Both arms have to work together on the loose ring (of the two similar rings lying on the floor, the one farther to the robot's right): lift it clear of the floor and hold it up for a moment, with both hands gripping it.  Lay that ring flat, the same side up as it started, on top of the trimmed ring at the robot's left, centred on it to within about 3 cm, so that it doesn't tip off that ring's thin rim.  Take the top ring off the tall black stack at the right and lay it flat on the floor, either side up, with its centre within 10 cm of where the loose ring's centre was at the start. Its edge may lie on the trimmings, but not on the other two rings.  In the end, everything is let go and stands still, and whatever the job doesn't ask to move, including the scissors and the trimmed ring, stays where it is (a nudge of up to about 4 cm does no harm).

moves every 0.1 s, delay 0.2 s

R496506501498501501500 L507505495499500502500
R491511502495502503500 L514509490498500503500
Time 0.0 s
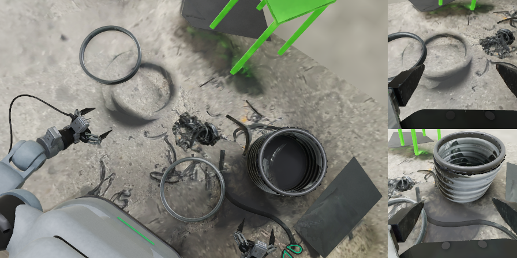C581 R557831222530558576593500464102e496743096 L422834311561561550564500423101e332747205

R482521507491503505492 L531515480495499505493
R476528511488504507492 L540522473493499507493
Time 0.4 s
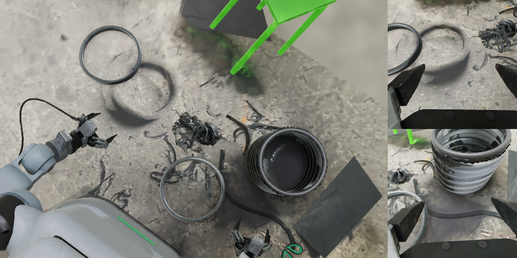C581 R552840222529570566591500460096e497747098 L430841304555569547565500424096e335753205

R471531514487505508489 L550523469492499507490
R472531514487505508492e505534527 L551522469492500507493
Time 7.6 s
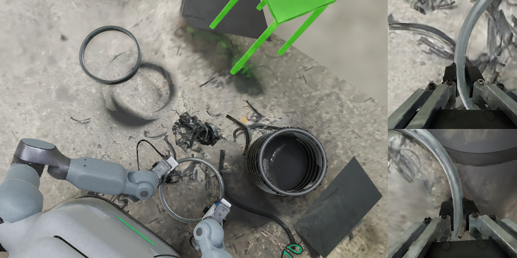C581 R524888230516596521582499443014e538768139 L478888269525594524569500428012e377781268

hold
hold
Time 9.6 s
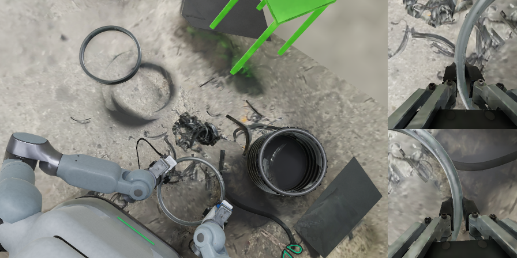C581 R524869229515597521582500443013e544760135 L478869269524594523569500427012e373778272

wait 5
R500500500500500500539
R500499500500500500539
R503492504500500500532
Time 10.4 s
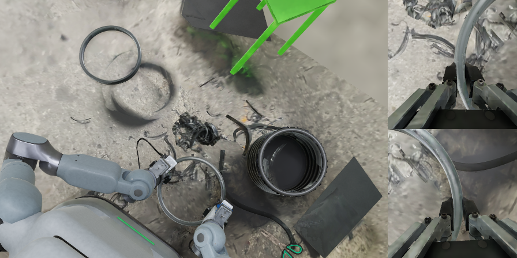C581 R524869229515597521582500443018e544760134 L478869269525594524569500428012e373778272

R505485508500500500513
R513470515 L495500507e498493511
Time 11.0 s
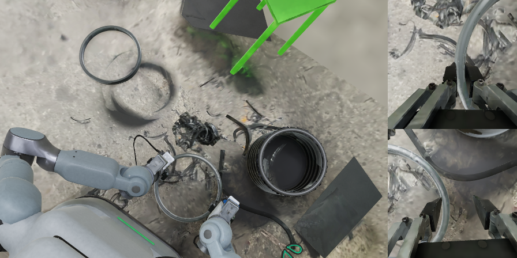C581 R531854234517596521580499440051e549755136 L473869274524594523571500429012e369773277

R533457511504509497505 L468498548500494499490
R540463510503509497507 L468498547500494499490
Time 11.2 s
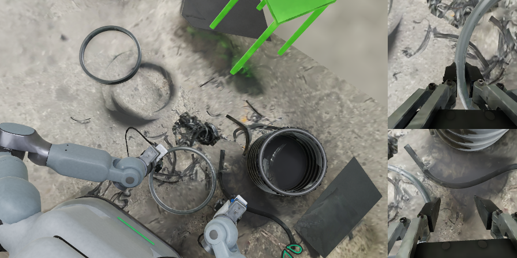C581 R537845236520596522576499435055e552751135 L466869284523594524573499432012e363768280

R543469512504509497505 L467498548500494499490
R551478511503507497500 L465499549500494499490
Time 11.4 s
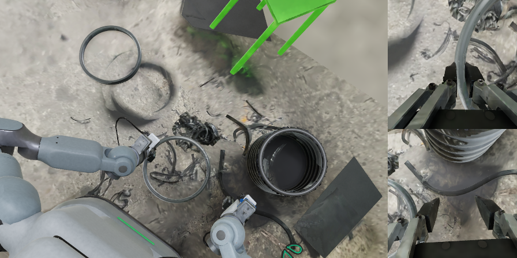C581 R547836238523595522570499429060e554747135 L458869294523594525576498436012e357761283

R553485511502505497500e512483503 L465500550500494500490e479478502
R556492510501504497500 L465500550500494500490e482481501
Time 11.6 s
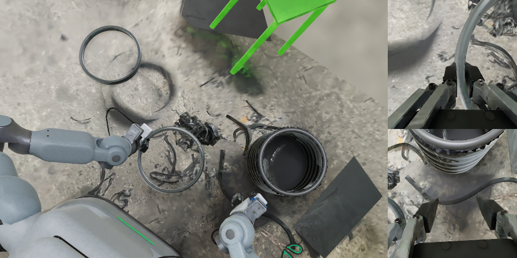C581 R556832241526594523567500426061e556744135 L451869304523594525579497438012e352756284

R555496510501504498500 L464500549500493500490
R555500509501504498500 L462501549501493500490
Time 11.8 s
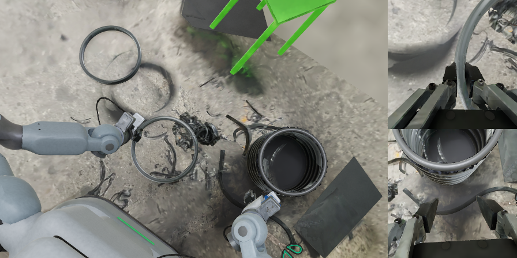C581 R564830243528593524566499425061e558742136 L446868311523594525580497441012e350753284

R558499509501504498500 L463501549501493500490
R557500509501504498500 L463500550500493500490
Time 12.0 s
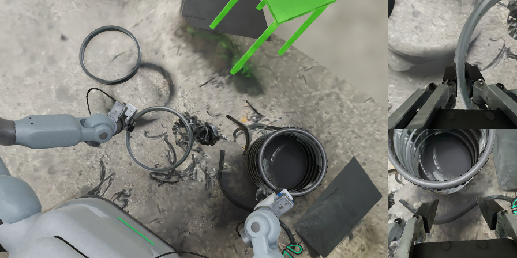C581 R574830245529593524564500423061e559741137 L439869320522594527583497444012e347749285

R557500510502505498500 L463499551500493501490
R555501509501504498505e509497515 L463499553501493501490
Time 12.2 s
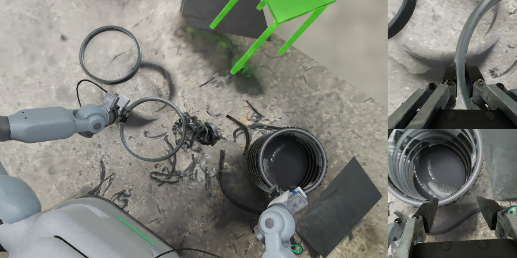C581 R586829247531592524562499422061e560742139 L432869328521594527585496448012e345746285

R554501509501504499505e511495517 L463500552501494500490
R542501506500503499500 L462499551501494500490
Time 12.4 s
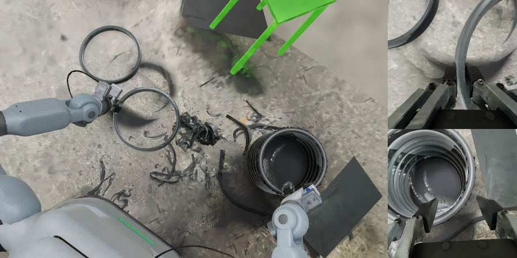C581 R599829250533591525560500420063e562741143 L423869340519594528588496452012e344743286

R530502502500503499500 L461499552501493501490
R512503502 L462499552501493500490
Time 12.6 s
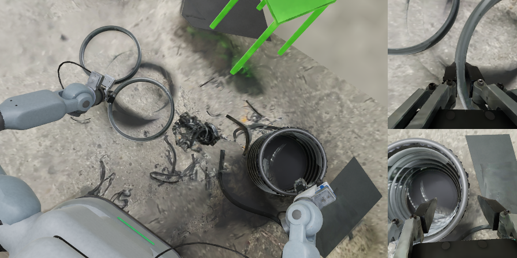C581 R606829251535591524558499419065e563741145 L418869347519594528589496454012e344742287

R504503500e506490503 L462498553501493500490
R499502500e507487502 L460499552500493500490
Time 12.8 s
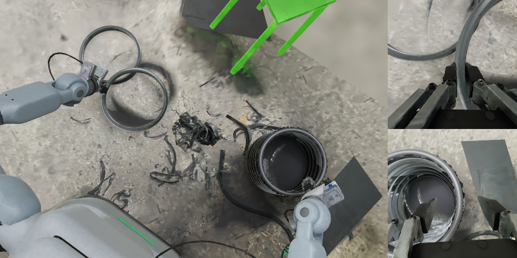C581 R609829252535591524557500418065e563741146 L411869356518594529591496458012e344741288

R501501498 L461498553501492500490
L460498552501492500490
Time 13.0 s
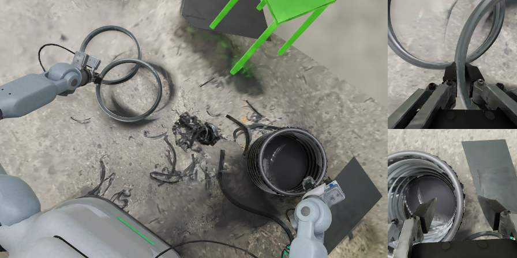C581 R609829252535591524557500418065e564739146 L404869365517594529592496461012e345741289

R499502500 L460498552500493500490
R499502500e505490502 L460498552500493501490
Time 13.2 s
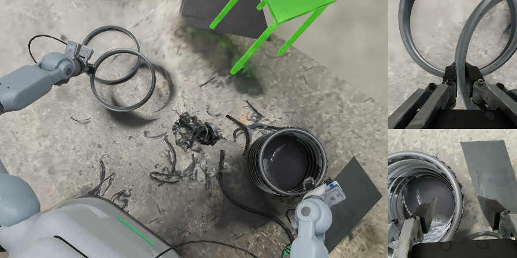C581 R609829252535591524557500418065e565738146 L397869374516594530594496465012e348743291

R499502500e506488502 L459499551501492501490
R502499498 L467499538501493500490
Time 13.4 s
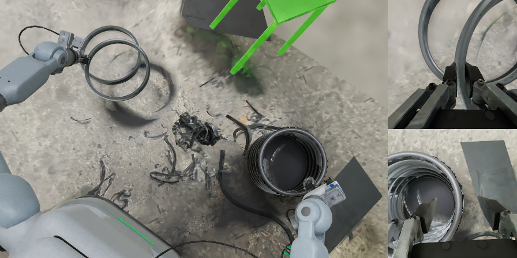C581 R608830252534591524558500418065e566737147 L389869386514594531595495470012e354745294

L473499527500494500490
L484499513500497501490
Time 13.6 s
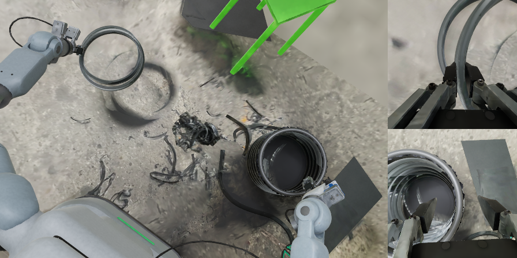C581 R609829252535591524558499418065e566736147 L385869392514594532596495473012e357746296

L493499506
L497499502
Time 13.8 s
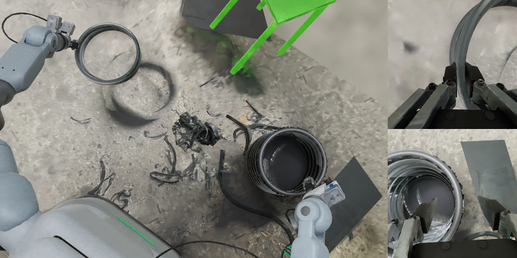C581 R609829252535591524558499418065e566736147 L381869395512594532597496475012e359747297

L498499501
L498499501
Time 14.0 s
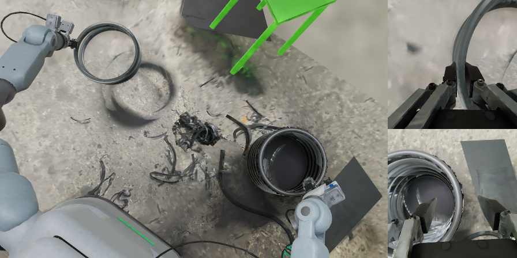C581 R609829252535591524558499418065e566735147 L381869395512594532597496475012e360747298

L498499501
L498499501
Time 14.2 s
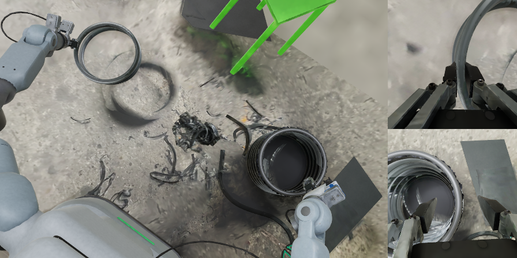C581 R609829252535591524558499418065e566735147 L381869395512594532597496475012e360747298

hold
hold
hold
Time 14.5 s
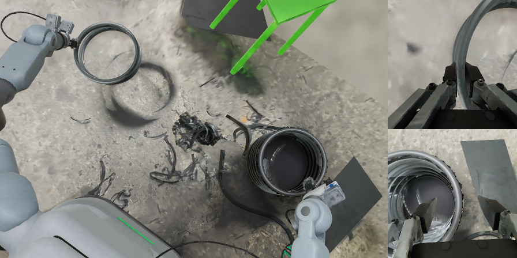C581 R609829252535591524558500418065e566735147 L381869395512594532597496475012e360747298

hold
hold
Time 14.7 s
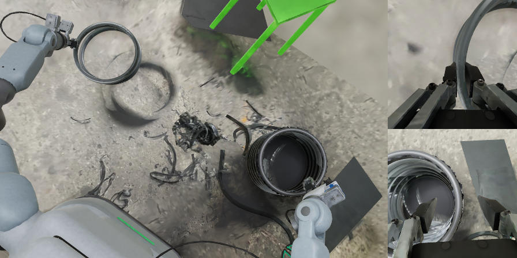C581 R609829252535591524558500418065e566735147 L381869395512594532597496475012e360747298

R500507499500500500495 L501504503
R500514497500500500495 L501508505
R499526493499500500486 L502516508
R498534492499500500488 L501521509
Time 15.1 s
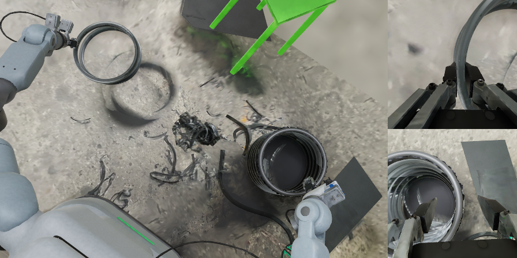C581 R609832251535590525558500418060e566736147 L381871397512594532597496475012e364749299

R498533494499500501489 L498518506
R499528495499500501494 L494514503
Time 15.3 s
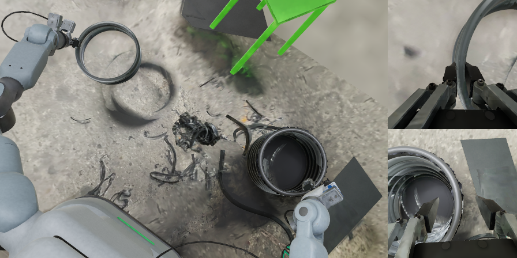C581 R609837251535590525558500418053e565737148 L383875398513594532596495474012e369751300

R501519497e501502506 L492509502
R500514497e502499505 L493508499
